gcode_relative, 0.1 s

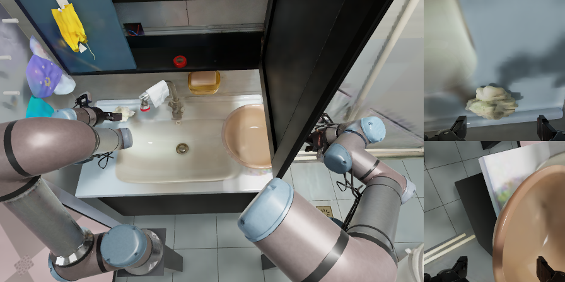R 365 -295 123, 33 41 -85, 30 81 50, 87. L 565 486 81, 62 -13 -77, 21 98 0, 88. Camera -98 32 1008, 48 1 -88, -2 -100 -2

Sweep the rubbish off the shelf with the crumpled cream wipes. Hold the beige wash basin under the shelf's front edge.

T2 G91 G1 X1.7 Y-1.1 Z-0.6
